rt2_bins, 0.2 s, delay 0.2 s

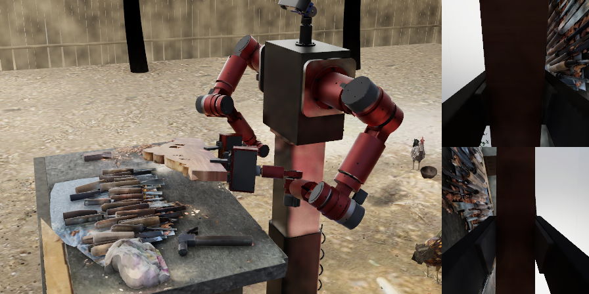R 308 -157 164, 96 24 16, -12 -14 98, 32. L 362 60 202, 89 -45 5, 12 14 -98, 32. Camera 910 1612 876, -33 -88 -34, -94 35 0

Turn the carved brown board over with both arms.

0 134 127 133 131 128 128 255 134 126 135 132 128 128 255
